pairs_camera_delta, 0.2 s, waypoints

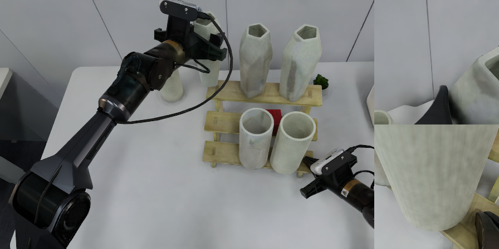R 327 100 817, -38 -37 85, 84 -53 14, 0. L 41 -206 682, 51 -51 69, 86 36 -36, 71. Camera 862, -14 -50 -86

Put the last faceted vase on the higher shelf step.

R: position x=+11 y=+24 z=+14 rotation rx=-5.5 ry=+2.4 rz=+0.5 | L: position x=+6 y=+5 z=+4 rotation rx=-1.3 ry=-0.2 rz=+0.9 grip=-41
